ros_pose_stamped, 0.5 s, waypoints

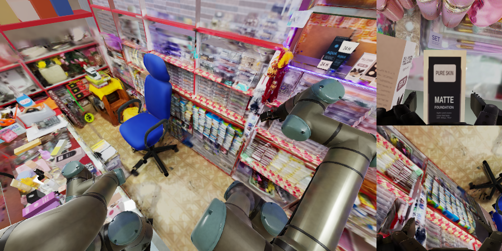R 372 -367 413, 49 -1 -87, 1 100 -1, 87. L 198 538 18, 0 0 -100, 61 80 0, 79. Camera -128 65 925, 68 -4 -73, -5 -100 1
right_pose: {position: {x: 0.3723, y: -0.3669, z: 0.4134}, orientation: {x: 0.005, y: 0.967, z: -0.005, w: 0.254}}
right_gripper: {position: 0.0874}
left_pose: {position: {x: 0.1985, y: 0.5378, z: 0.0184}, orientation: {x: -0.320, y: -0.947, z: 0.002, w: 0.001}}
left_gripper: {position: 0.0792}

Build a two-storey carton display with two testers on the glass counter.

left_pose: {position: {x: 0.1987, y: 0.5378, z: 0.0148}, orientation: {x: -0.315, y: -0.949, z: 0.001, w: -0.001}}
left_gripper: {position: 0.0565}
